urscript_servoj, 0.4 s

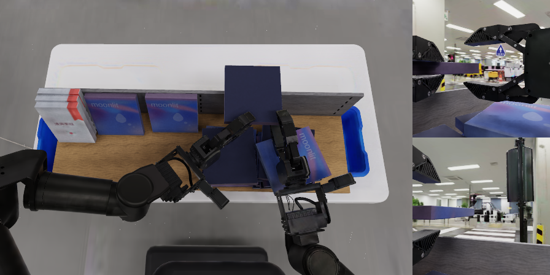R joints 20 -40 30 -137 -105 -37 -3, 439 -165 312, 98 20 1, 1 0 -100, 69. L joints -69 43 -110 -127 -25 41 21, 434 -92 302, 64 -77 -1, -1 0 -100, 18. Camera 165 3 1002, 30 1 -95, 2 -100 0
servoj([0.3420, -0.7031, 0.5285, -2.3971, -1.8355, -0.6371, -0.0584]) # right
rq_move(87) # right
servoj([-1.2086, 0.7484, -1.9189, -2.2214, -0.4367, 0.7158, 0.3632]) # left
rq_move(211) # left

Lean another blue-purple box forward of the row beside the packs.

servoj([0.4865, -0.7760, 0.5080, -2.4718, -1.8273, -0.6671, 0.0163]) # right
rq_move(83) # right
servoj([-1.2167, 0.7931, -1.9230, -2.2311, -0.4389, 0.6781, 0.3786]) # left
rq_move(255) # left
